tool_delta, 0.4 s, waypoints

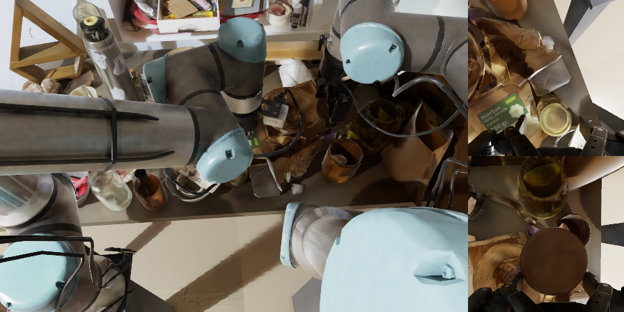R 204 540 465, 0 100 0, 7 0 -100, 84. L 8 595 391, -1 100 -1, -31 -1 -95, 78. Camera 724, -1 85 53, 100 1 0

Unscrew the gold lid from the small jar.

R495501506500500500460 L478509513501500505499
